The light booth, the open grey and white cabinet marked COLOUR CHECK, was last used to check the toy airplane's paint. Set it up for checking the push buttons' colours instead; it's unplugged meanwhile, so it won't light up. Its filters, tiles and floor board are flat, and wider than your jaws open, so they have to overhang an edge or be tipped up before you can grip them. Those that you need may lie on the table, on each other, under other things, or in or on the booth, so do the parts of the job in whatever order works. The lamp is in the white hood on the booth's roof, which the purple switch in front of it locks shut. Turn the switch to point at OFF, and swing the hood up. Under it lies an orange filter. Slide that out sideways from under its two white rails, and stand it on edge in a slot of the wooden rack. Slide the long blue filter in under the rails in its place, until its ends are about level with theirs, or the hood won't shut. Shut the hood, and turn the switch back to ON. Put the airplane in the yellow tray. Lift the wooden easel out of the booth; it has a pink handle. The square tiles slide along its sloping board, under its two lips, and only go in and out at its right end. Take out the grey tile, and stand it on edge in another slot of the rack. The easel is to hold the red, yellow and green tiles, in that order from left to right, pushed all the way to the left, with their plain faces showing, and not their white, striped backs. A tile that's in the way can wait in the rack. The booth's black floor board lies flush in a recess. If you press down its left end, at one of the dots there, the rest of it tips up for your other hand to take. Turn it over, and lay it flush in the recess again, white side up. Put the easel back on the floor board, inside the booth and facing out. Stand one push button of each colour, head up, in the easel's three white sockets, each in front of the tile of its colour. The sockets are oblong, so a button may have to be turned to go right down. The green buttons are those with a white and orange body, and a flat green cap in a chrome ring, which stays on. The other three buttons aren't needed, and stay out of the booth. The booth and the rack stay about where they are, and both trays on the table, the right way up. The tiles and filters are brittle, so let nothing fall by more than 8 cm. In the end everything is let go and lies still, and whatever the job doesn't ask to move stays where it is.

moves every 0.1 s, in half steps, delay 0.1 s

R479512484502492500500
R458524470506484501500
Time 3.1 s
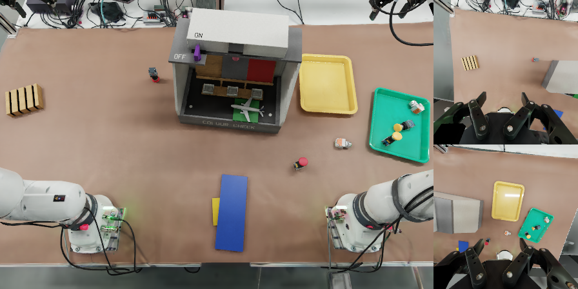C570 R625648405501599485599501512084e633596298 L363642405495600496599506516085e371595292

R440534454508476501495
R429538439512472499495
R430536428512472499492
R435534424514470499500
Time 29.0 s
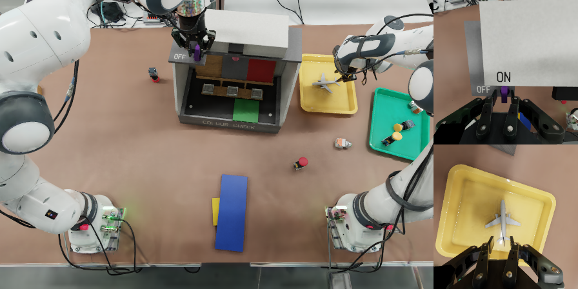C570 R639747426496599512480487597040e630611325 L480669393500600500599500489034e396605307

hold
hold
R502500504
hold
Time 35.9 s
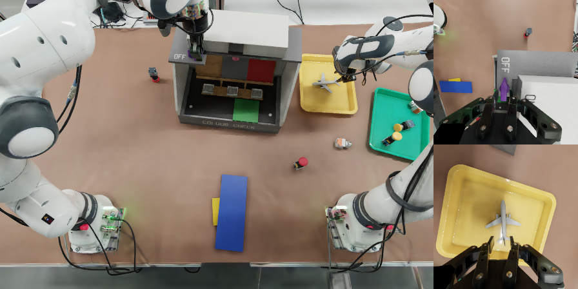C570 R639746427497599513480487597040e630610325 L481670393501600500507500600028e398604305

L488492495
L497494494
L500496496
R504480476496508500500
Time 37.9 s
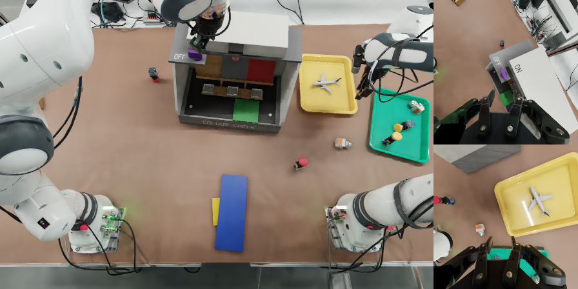C570 R642720381502598480540517590051e637594290 L492649385488595529560484578052e402603298

R467476379483532490500 L524488502528544521505
R462480382483532488500 L516488503528540521508
R460484382483534486500 L512488503526536518500
R454488385481536484505 L512488501526538520507
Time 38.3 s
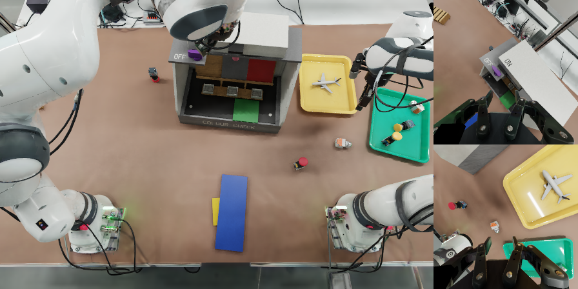C570 R637717366504595469557523579053e638593283 L497649384488590541576482562060e402601295

R450490387482538482505 L514488501528540521500
R443494395482540480507 L516488501528538519505
R435498400482540480500 L514488499526536518500
R426504411482542480500 L516488499526538518500
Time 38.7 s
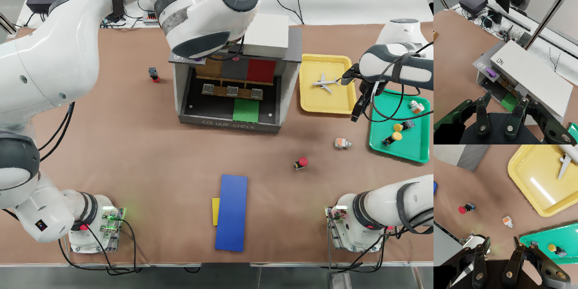C570 R631717353508591458575522563060e637592279 L500648382490585552588483544065e400600291

R417508418482544482500 L518488500528540521500
R410514430480546482500 L518488500528540519500
R407522437480548482500 L518490498526536518500
R404534451478548482500 L518494498526538518500
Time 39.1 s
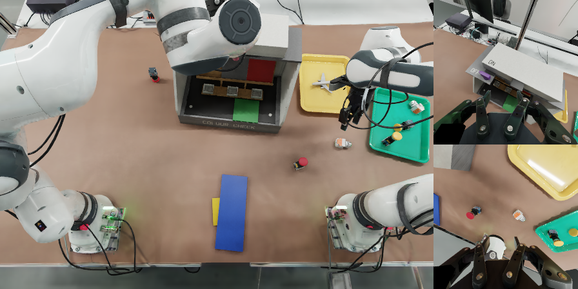C570 R621717345507587451588518545060e635593281 L504649380494579561595486527065e398598288

R401542459478548482500 L520496498528540519500
R402548471476548482500 L524502496528544519500
R401550481477548484500 L525506494530544521500
R402554491477546484500 L522516506526540518500
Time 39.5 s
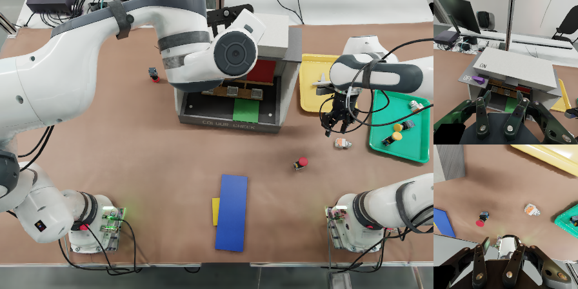C570 R608723340503581441597511520060e631594289 L508651379502572569600493505065e396597286

R404558495479546486500 L520524518525534516500
R406564500481544486500 L515528535519524510500
R410566500483540486500 L509526551514514505500
R432552500487530491500 L506514549510506503500
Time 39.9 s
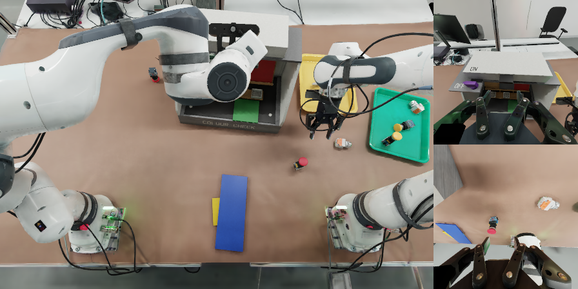C570 R596731339496575434600503498060e626597300 L510657380508567574600499491065e395597285

R447548489490520495500 L508502541508504503500
R459542482494516497500 L513494531508504503500
R464538477498512498500 L516488524508504501500
R468534475500510500500 L516488524508504501500
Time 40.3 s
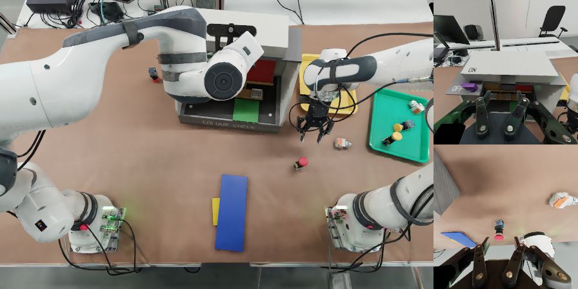C570 R591738338493572431599500490060e623600307 L509658382507567574600500490065e395597286

R474530472500508500500 L516488524508502501500
R481526470500506500500 L514488523508502501500
R485524471500506502500 L514490521506502499500
R485522471502506502500 L513492517
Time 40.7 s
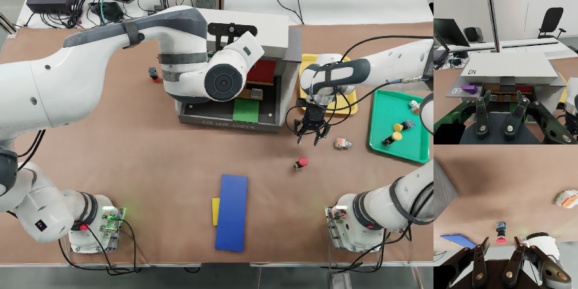C570 R590741336493572431599499489060e622601309 L510657383508565576599501489065e395597287

R485522471502506502500 L511496511
R485522471 L508498505
R486518473 L504500500
R486514479
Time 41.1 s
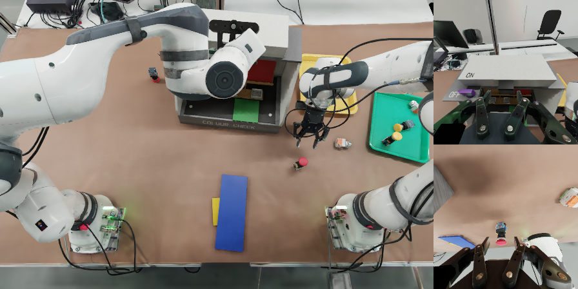C570 R589743334493572431599499488060e621602309 L511657385509564576599500488065e396598288

R487512483 L500500496
R487510485 L498498496
R487508485 L496498498
R487508485 L496498498
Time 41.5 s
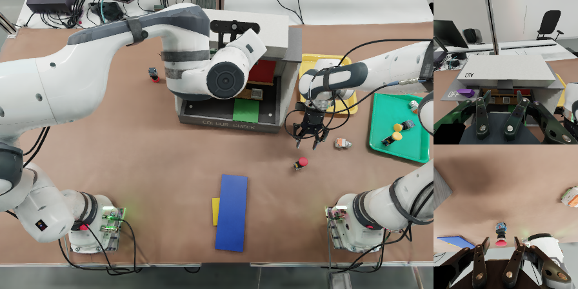C570 R589744333492572431599499488060e621602309 L512657385509564576599500488065e396598288

R491508485 L496500500
R497504490 L496500500
R500500496 L496500500
L496500498
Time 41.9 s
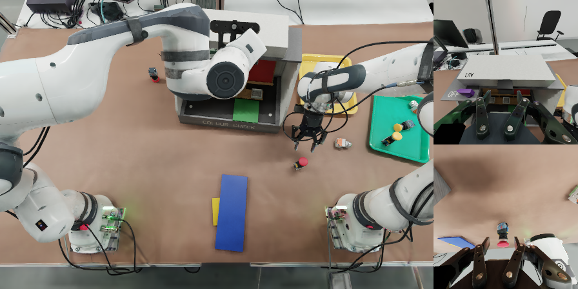C570 R588745331491572431599499487060e621602309 L512657385509564576599499489065e396598288

R502494504 L496500498
R502494502 L496500498
R500494502 L496500498
R500494502 L496500498
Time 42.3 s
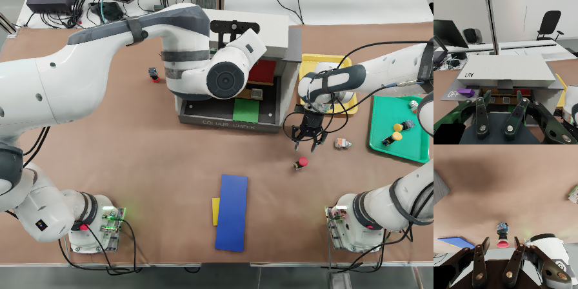C570 R588745332491572431599499486060e621602309 L512657385509564576599499489065e396598288

R500494500 L496500498
R500494500 L496500498
R500496500 L496500498
L496500500
L496500500
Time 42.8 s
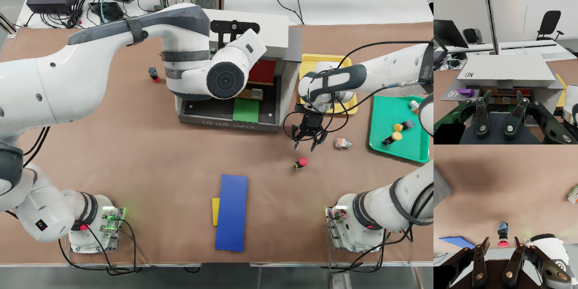C570 R588745332491572432599500486060e621601308 L512657385509564576599499489065e396598288

L496500500
L496500498
L501508506
L509516517
L510524527
L513530533
L515530529
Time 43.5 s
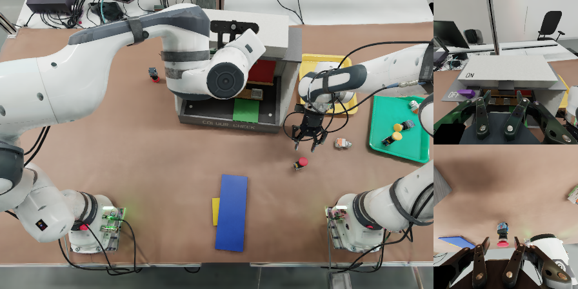C570 R588745332491572432599500486060e621601308 L510659387507564577599501490065e397598289

L519528530
L524524528
L526520528
L524514524
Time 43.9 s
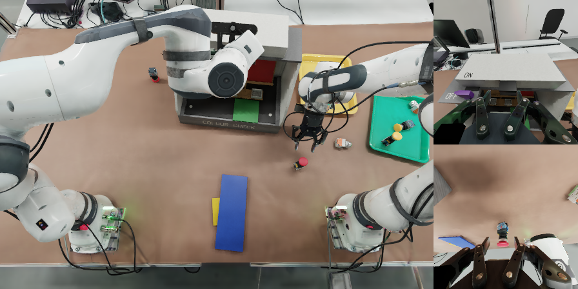C570 R588745332491572431599500486060e621601308 L510662389507564576600501490065e397599290

L526512524
L526512526
L528514529
L527516531
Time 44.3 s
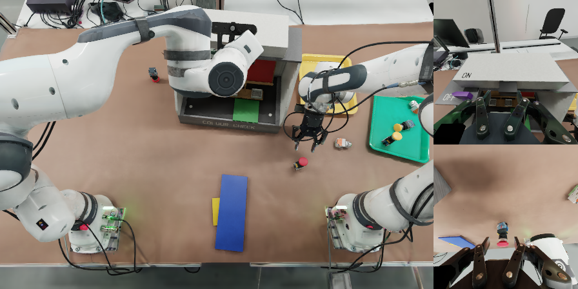C570 R588745332491572431599500486060e621601308 L510663391507564576600501490065e398599291

L528514527
L526514524
L526514524
L526514524
L526514524
L526514524
L524514524
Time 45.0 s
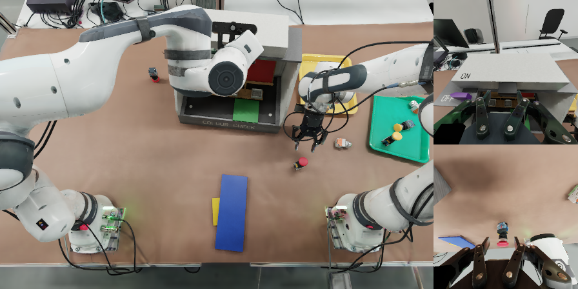C570 R588745332491572431599500486060e621601308 L512664393508564576599500489065e399600293

L517508514
L510498501
L503488492
L497486488
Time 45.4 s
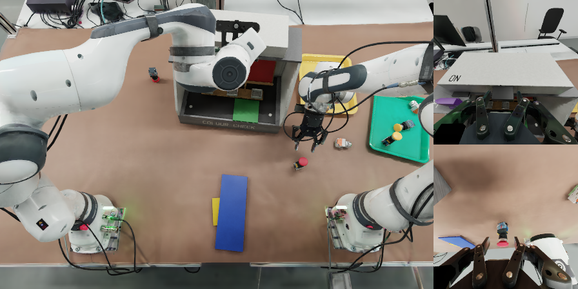C570 R588745332491572431599500486060e621601308 L514666395509565576599499489065e401601295

L495488488
L491494489
L489496491
L489498493
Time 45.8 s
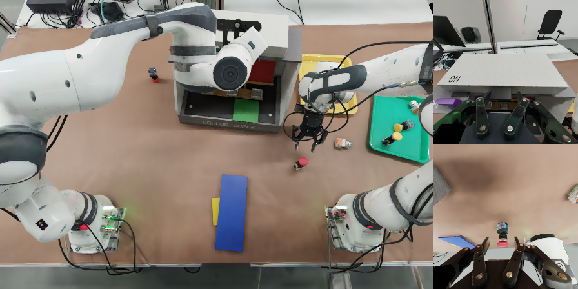C570 R588745332491572431599500486060e621601308 L515665395510564576599498489065e401601294

L489500493
L489502493
L490504495
L492504497
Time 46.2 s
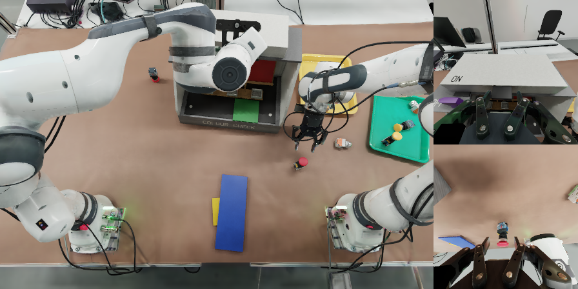C570 R588745332491572431599500486060e621601308 L514664394509564576599499489065e401601294

L496502500
hold
hold
hold
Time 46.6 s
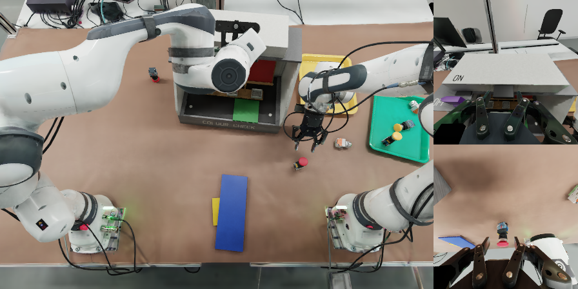C570 R588745332491572431599500486060e621601308 L513665394509564576599500489065e400601294

L502500502500500500460
L502500502500500500460
L502500502500500500460
L504500500500502500460
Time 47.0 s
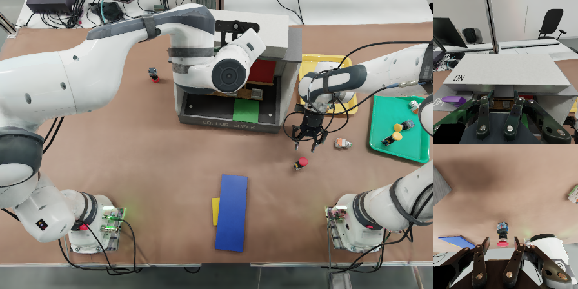C570 R588745332491572431599500486060e621601308 L513665394508564576599500489050e400601293

L504500500500502500460
L504500500500502500460
L504500500
L504500500
L504500500
L504500500
L504500500
L504500500
L504500500
L504500500
L504500500
L504500500
L504500500
L504500500
L504500500
L504500500
L504500500
L504500500
L504500500
L505474510
L506450519504502498490
L509424533
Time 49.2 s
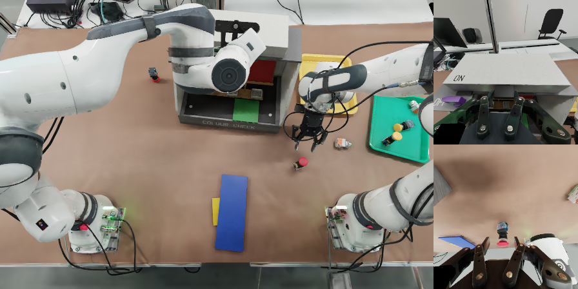C570 R588744332491572431599500486060e621601308 L513663394509564577599501488051e400601294

L510404543508500499490
L511398553508498497490
L511402559508498497490
L512412565506496497490
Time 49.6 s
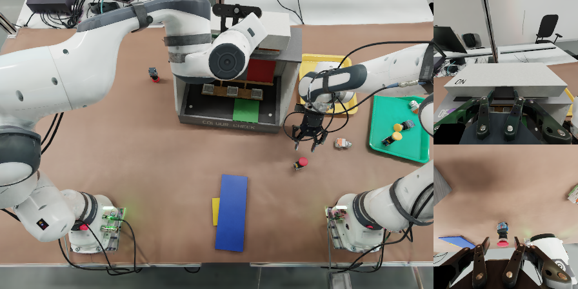C570 R588744332491572431599500486060e621601308 L514650401511560579599500486051e400601295

L512416569506494499490
L513422575506494499490
L513428581506494499490
L514436588506494497490
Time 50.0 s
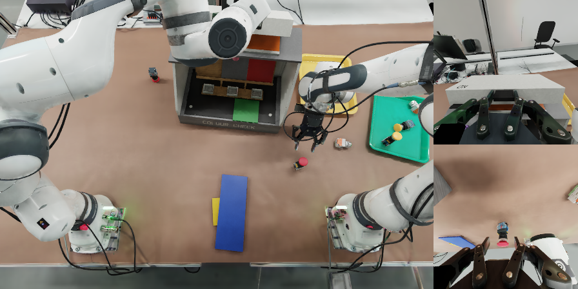C570 R588744332491572431599500486060e621601308 L515642409511557581599501486051e402603298

L514442592506494497490
L515452598506494497490
L515458602506494497490
L517468606506492497490
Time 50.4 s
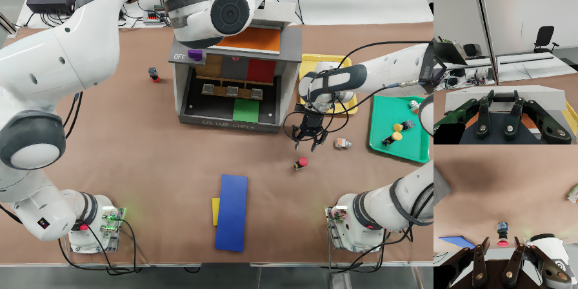C570 R588744332491572431599500486060e621601308 L516634423511554583599502485051e407609305

L516476608507492495490
L516486610507492495490
L516496608507492495490
L513500581505494494490
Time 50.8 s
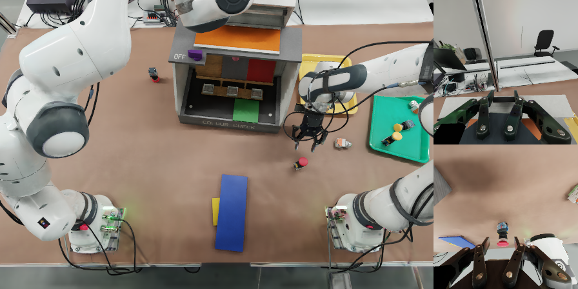C570 R588744332491572431599500486060e621601308 L518632435511551585599502486050e412615311

L512508573505494494490
L510512565503494494490
L511512559503492494490
L509516553503492494490
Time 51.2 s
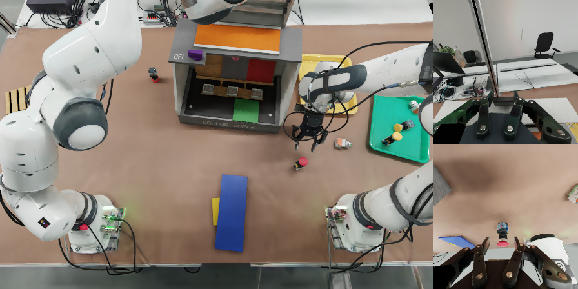C570 R588744332491572431599500486060e621601308 L519632445512549587599503485050e417625317

L508516547501492494490
L507516537501492494490
L506514527499492494490
L506512521499492494490
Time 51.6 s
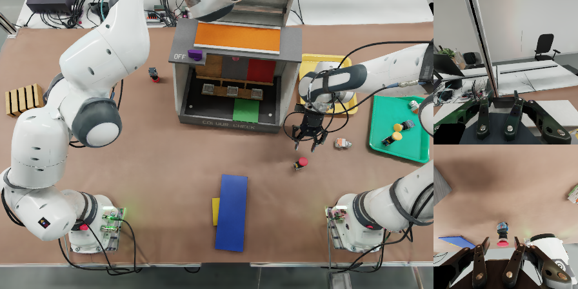C570 R588744332491572431599500486060e621601308 L520634451512547587599503485050e421631321

L505512516499492494490
L505512514499492494490
L505512514499492494490
L505510510497492494490
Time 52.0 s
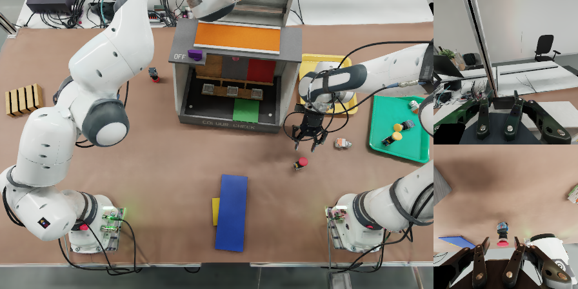C570 R588744332491572431599500486060e621601308 L520634453512546588599503485050e423636323

L504508504497492494490
L504506498497492494490e522538502
L503504494497492492490
L503504490495492491490
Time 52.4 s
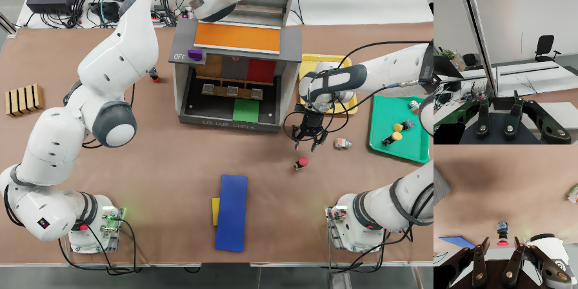C570 R588744332491572431599500486060e621601308 L520635455511546588599504485050e425641324

L503504490497492492490
L503504490497492492490
L503504490497494494490
L503504490497494494490
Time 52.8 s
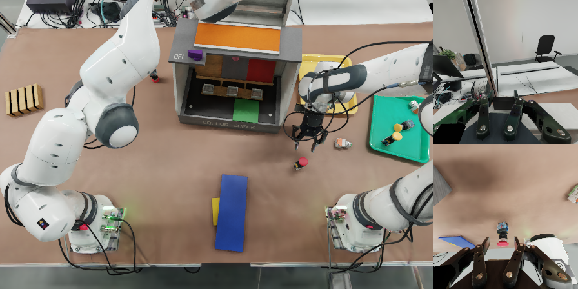C570 R588744332491572431599500486060e621601308 L520635455511546588599503487050e425641324

L503504492497496494490
L505506494497496494490
L504506496e502506502
L504508498
